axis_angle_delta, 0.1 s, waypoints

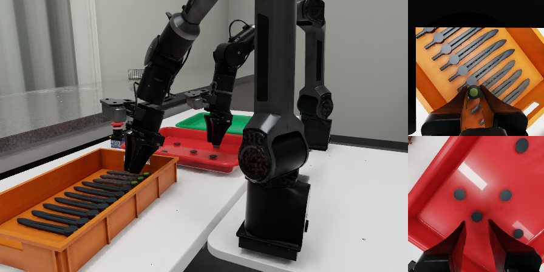R 224 -25 57, 12 11 -99, 66 -75 0, 31. L 296 233 59, 20 31 -93, 84 -54 0, 20. Camera -89 745 293, 39 -88 -27, -91 -41 0

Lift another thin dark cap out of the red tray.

right position: -0.1 -0.2 -1.9; rotation: -0.37 0.92 0.15 0.5; gripper: 3.1
left position: 0.4 1.0 -1.4; rotation: -0.62 0.35 0.70 0.8; gripper: 1.5
